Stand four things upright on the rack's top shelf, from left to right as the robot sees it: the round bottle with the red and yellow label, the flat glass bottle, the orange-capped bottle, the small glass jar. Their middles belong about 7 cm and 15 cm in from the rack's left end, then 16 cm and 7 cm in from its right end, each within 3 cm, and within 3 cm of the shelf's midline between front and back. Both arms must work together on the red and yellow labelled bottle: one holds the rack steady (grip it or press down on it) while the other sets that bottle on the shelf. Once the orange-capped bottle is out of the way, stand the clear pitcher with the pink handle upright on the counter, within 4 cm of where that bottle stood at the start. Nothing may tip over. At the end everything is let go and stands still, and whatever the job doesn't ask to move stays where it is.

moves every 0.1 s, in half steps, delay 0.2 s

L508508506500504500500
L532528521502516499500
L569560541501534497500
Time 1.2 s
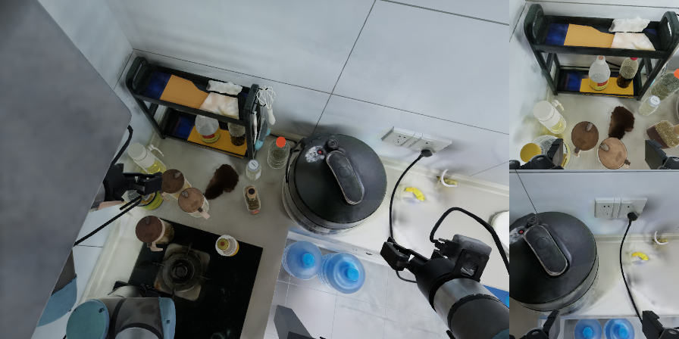C572 R580651255514588546596499471087 L435651297513588546597498476088

L612598557503556497500
L656636562507574496500
L692666551508590493500
L659638532508574493500
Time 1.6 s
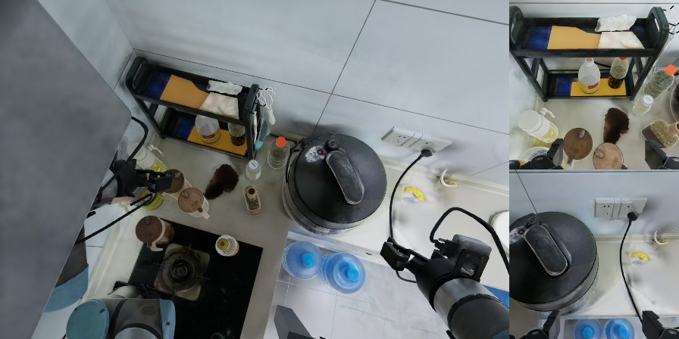C572 R580651255514588546596499471087 L442657302520588544593497464088

L673652509510580493500
L679660482512584492500
L688670458513588489500
L648634458512570492500
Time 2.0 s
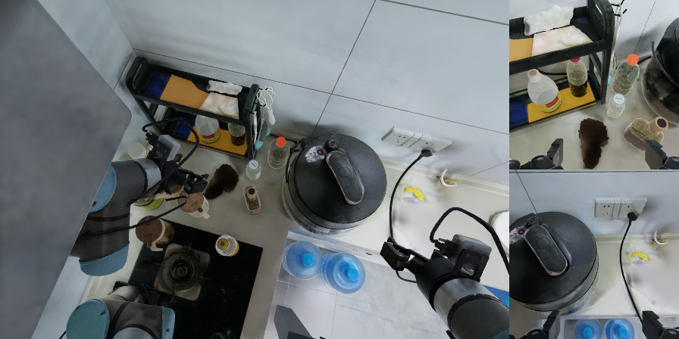C572 R580651255514588546596499471087 L463675307536585538576497435088

L637626442512566492500
L614608437510556493500
L589588443508546493500
L562562457505532494500
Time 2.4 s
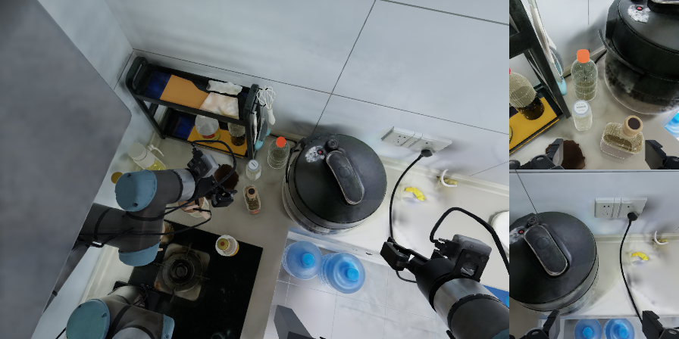C572 R580651255514588546596499471087 L482693303550582529552498415088

L537538472503520497500
L520520483501510497500
L510510491
L505504494
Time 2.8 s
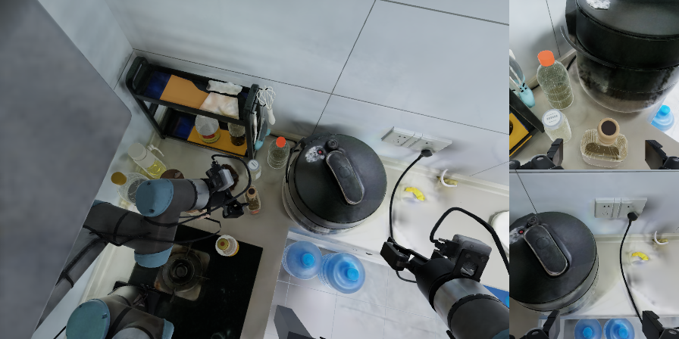C572 R580651255514588546596499471087 L491701297555580523538500408088

L501502497
hold
hold
hold
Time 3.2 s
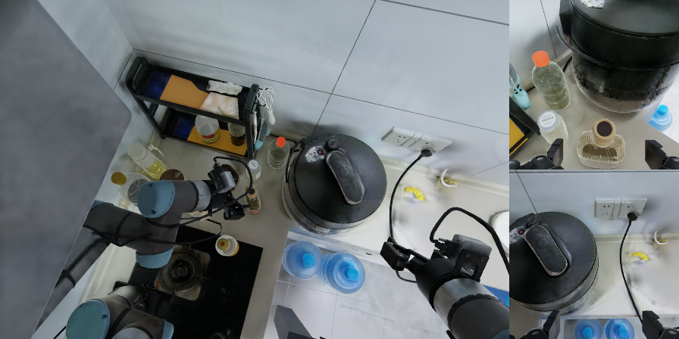C572 R580651255514588546596499471087 L492702296556580522537500407088

L505508503500500500467
L512516505500500500467
L519524507500500500467
L521528508
L523532507501500502483
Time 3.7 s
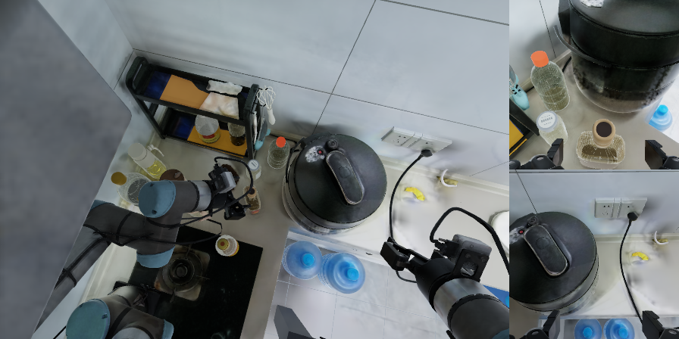C572 R580651255514588546596499471087 L492703296556580522537500407079

L524532509
L524532509
L524532511
L524530511
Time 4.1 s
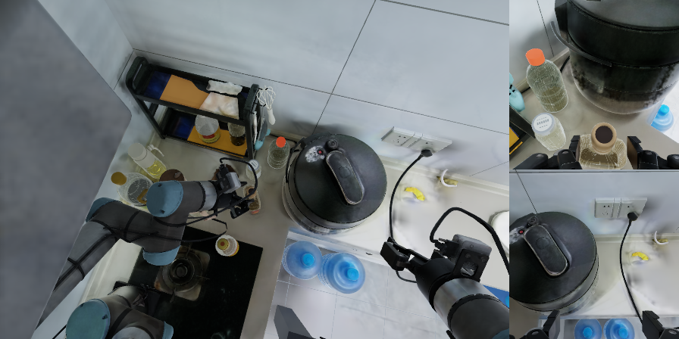C572 R580651255514588546596499471087 L495707297556580522536500407055

L522528510
L519522509
L515518508
L511512507500498500460
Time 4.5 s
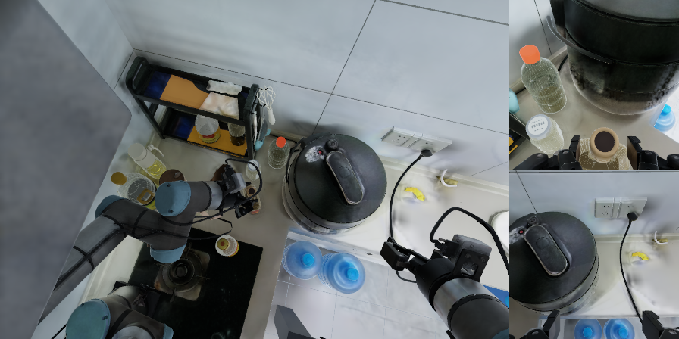C572 R580651255514588546596499471087 L498711298556580522536500407054

L506506506500498500460
L504502505500498500460
L503500503
L501498504500500500463
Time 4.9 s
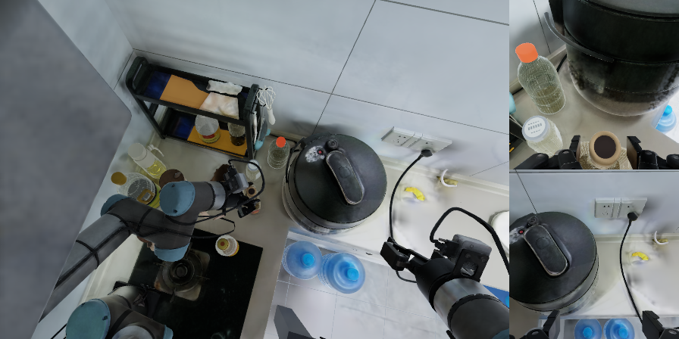C572 R580651255514588546596499471087 L499713298556580522537500407046

L501498504500500500468
L501500504500500500468
L501500502500500500468
L501492502
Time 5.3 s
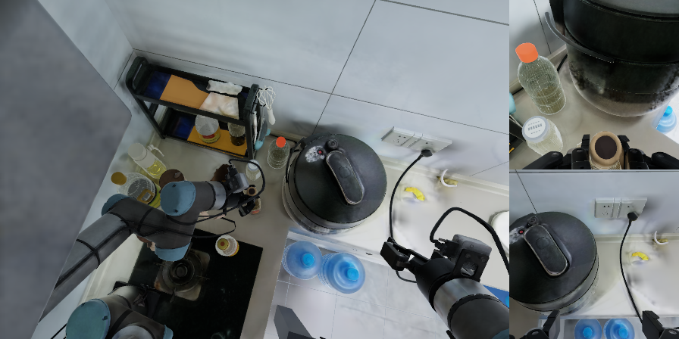C572 R580651255514588546596499471087 L499713299556580522537500407033

L500486500
L500478500
L500468500
L500464500
L500460500
L500458500
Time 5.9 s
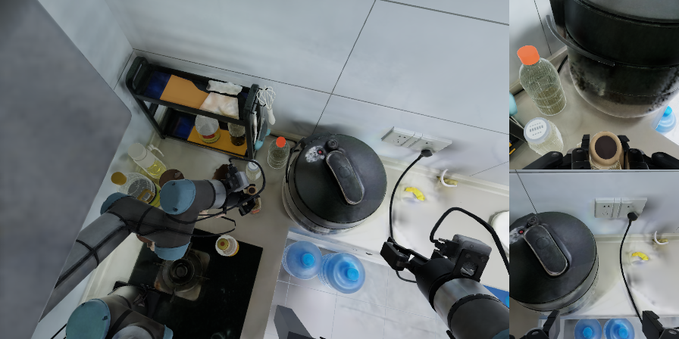C572 R580651255514588546596499471087 L500711299555580522537500407033

L500458500
L500466500
L500476500
L500486500
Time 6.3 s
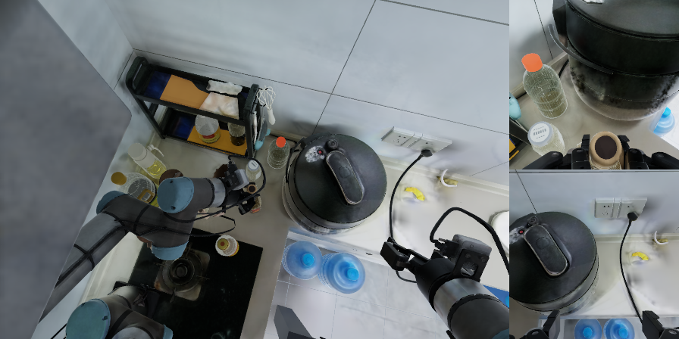C572 R580651255514588546596499471087 L500706299555580522537500407033

L500492500
L500494500
hold
hold
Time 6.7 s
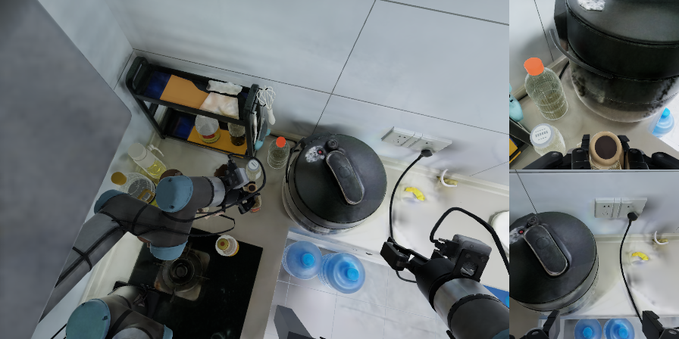C572 R580651255514588546596499471087 L500704299556580522537500407033

hold
hold
hold
hold
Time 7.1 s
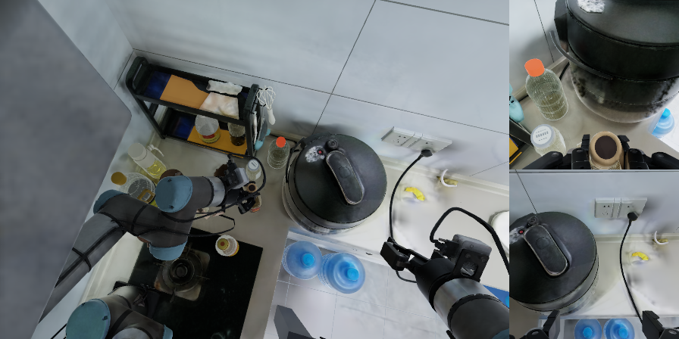C572 R580651255514588546596499471087 L500704299556580522537500407033

L499492503500498500490
L497462509500490500490
L491418518499480503490
L482362524497466505490
L471308522497454505490
L455258510497444505490
L461300502499454504490
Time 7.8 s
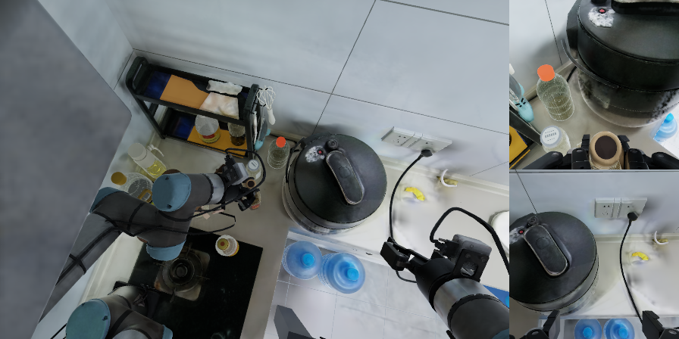C572 R580651255514588546596499471087 L499695301553581526544500410033

L446278481501450502490
L431266461502448499490
L414248441503444497490
L429300447503456497490
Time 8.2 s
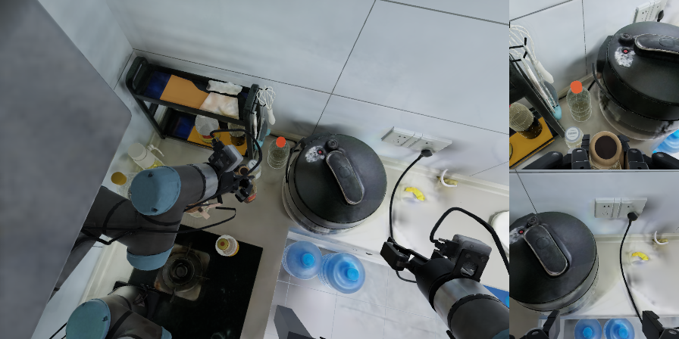C572 R580651255514588546596499471087 L494669302545582535561500421033

L423312436503458497490
L427338435503462497490
L438370442503470497490
L455410457501478497490
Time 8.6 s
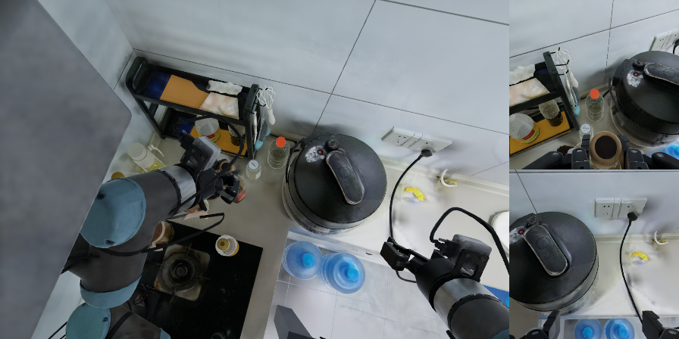C572 R580651255514588546596499471087 L485643296538581545576500435033

L472446471501486497490
L484472484501492497490
L493486492
L497494497
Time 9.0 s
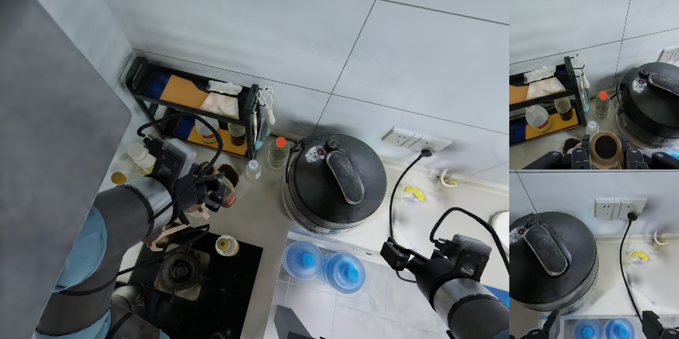C572 R580651255514588546596499471087 L479631290534580549582500443033

hold
hold
hold
hold
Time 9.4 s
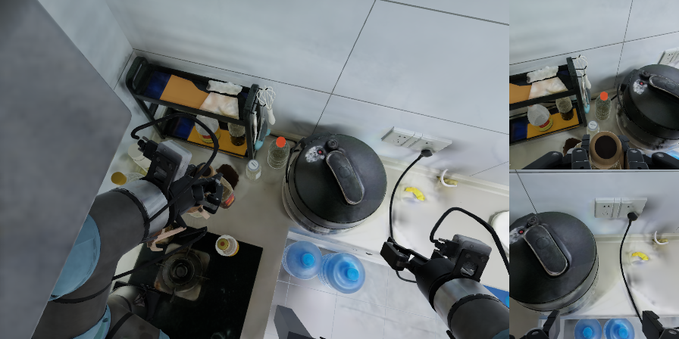C572 R580651255514588546596499471087 L478629289534580550583500444033

L498498507498498501490
L495496525496490501490
L488492554492476502490
L476488589488460502490
L466484626486444502490
L453482657484428503490
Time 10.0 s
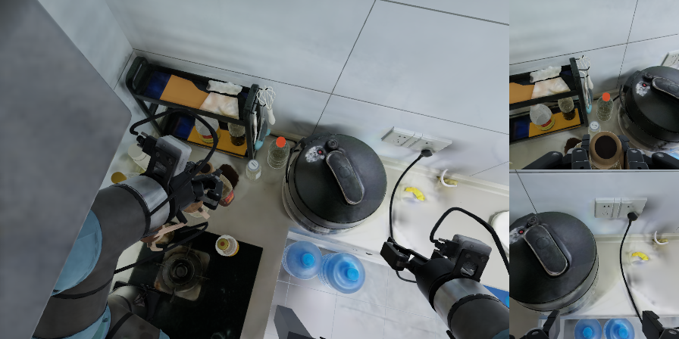C572 R580651255514588546596499471087 L478628292532580551585499448033

L443482686484414503490
L430486706486404502490
L421490722489396504490
L412496729493392504490
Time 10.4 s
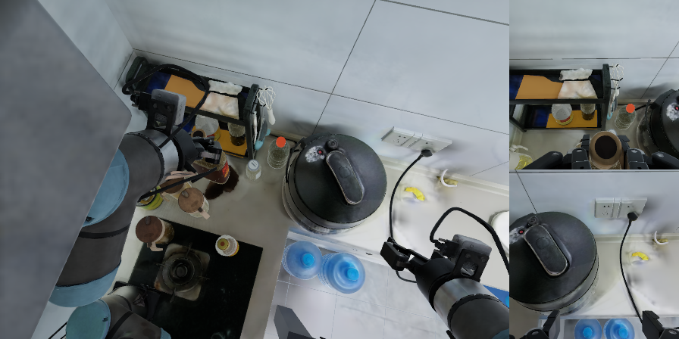C572 R580651255514588546596499471087 L473626309516584552596498473033

L404502729498390507490
L400510724502392508490
L399516712507398508490
L400522697509404510490
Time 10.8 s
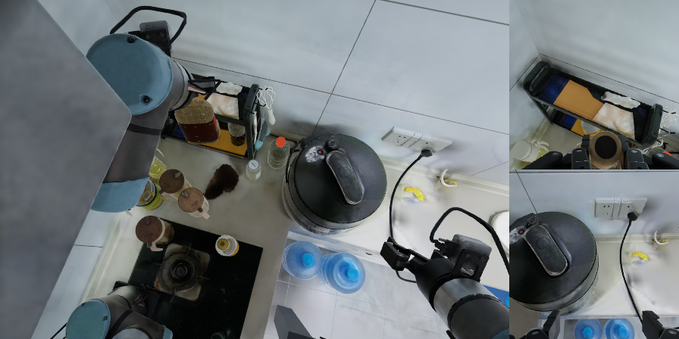C572 R580651255514588546596499471087 L463625336492586551598499517033

L406524676511414509490
L415526650513426508490
L429524621513440508490
L448520588511458507490
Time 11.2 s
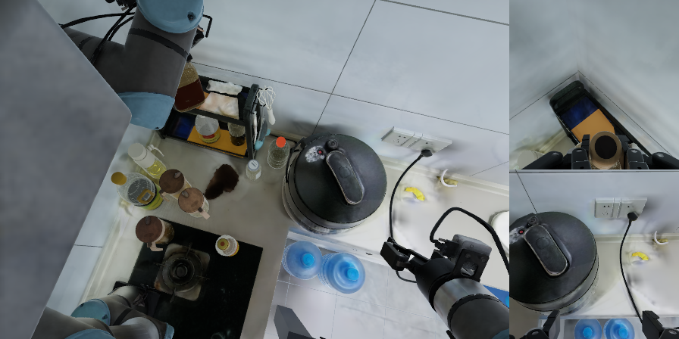C572 R580651255514588546596499471087 L451627360469583546583501555033

L465516557506472505490
L479510534503484503490
L489508518501492502490
L492506509
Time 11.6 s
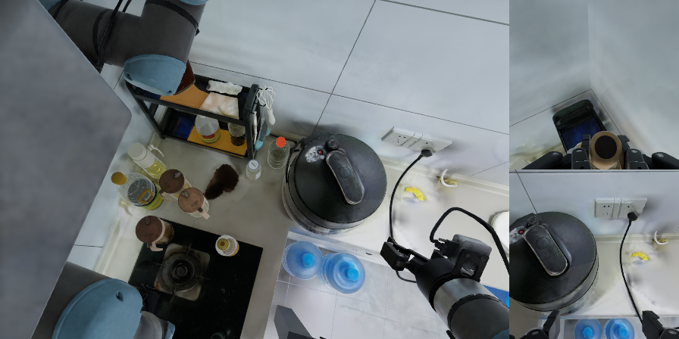C572 R580651255514588546596499471087 L445629372458580542571500571033

L495504504
L497504503
L498504501
hold
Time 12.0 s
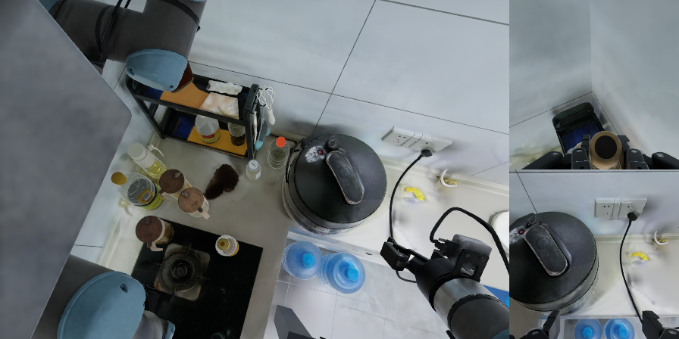C572 R580651255514588546596499471087 L444629373456580541569500572033

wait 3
L500512500
L502522499
L502532499
L502536499
L503534497
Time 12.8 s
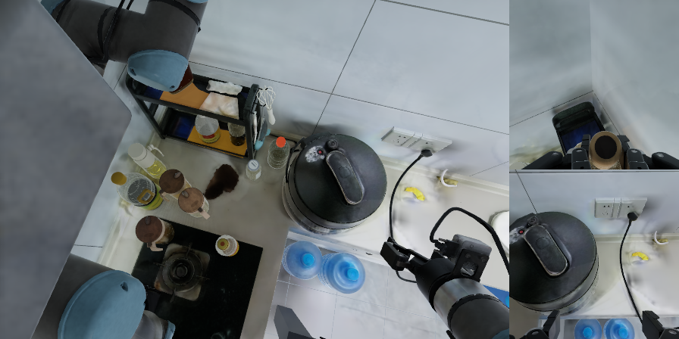C572 R580651255514588546596499471087 L444631374456580541569501573033

L503534497
L503530497
L503526497
L503520497
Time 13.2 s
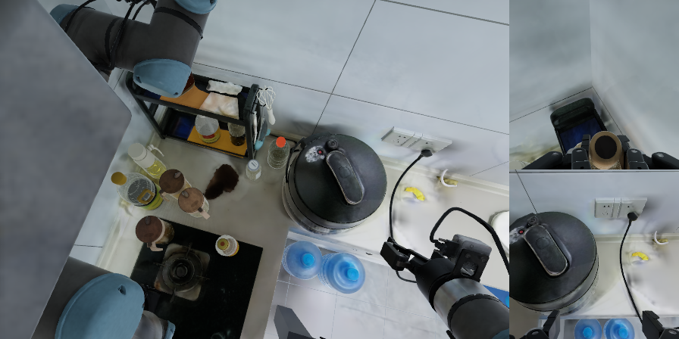C572 R580651255514588546596499471087 L444636374456580541569501573033

L503516497
L502510499
L502506499
L502502499502500499522
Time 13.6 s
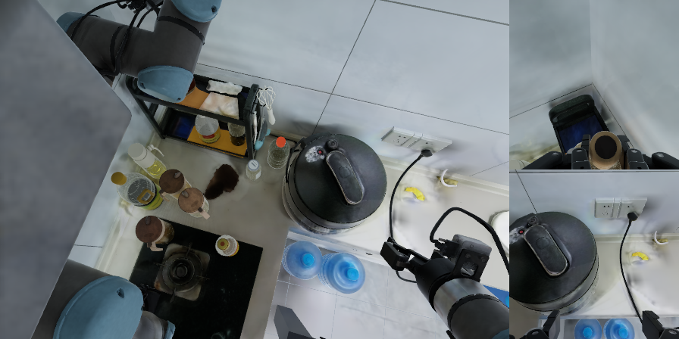C572 R580651255514588546596499471087 L444639373456580541569501573033

L501498497502500499522
L501498497502500499522
L501498497500500500522
L506490494500500500515
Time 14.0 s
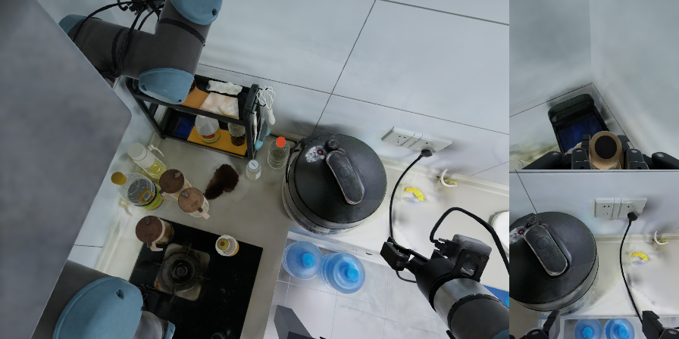C572 R580651255514588546596499471087 L444640374456580541569500573036

L512484490
L515474487
L518468484
L518464484
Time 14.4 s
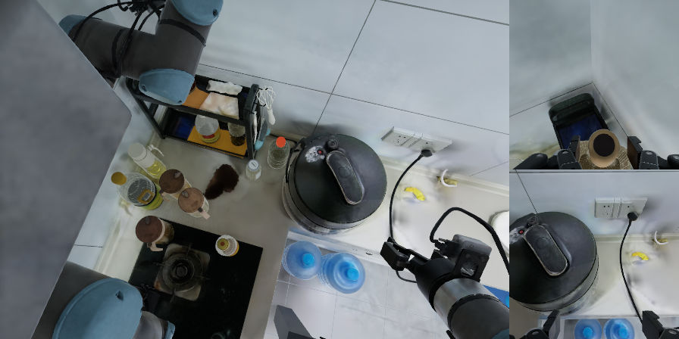C572 R580651255514588546596499471087 L444639373456580541569500573055

L520464483
L520464483
L520464483
L520466483
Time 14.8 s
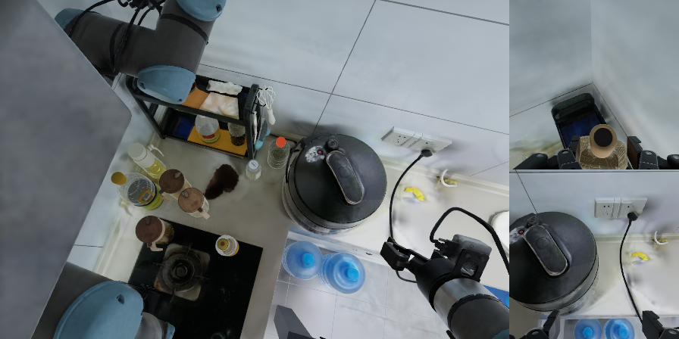C572 R580651255514588546596499471087 L446635371456580541569500573055

L520466483
L520466483
L522466483
L517474486
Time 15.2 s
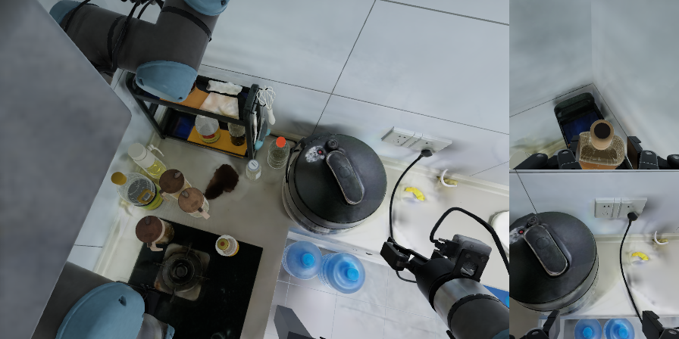C572 R580651255514588546596499471087 L449630368456580541569500573055

L512482492
L507490496
L504496499
hold
